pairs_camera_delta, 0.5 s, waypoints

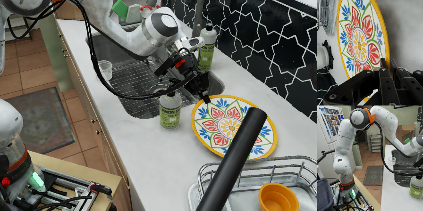R 160 -21 882, 45 89 -9, -36 26 89, 8. Camera 884, 0 -74 -67

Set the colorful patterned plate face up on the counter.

position x=-7 y=+16 z=+16 rotation rx=+2.6 ry=+1.0 rz=+2.0 grip=+16
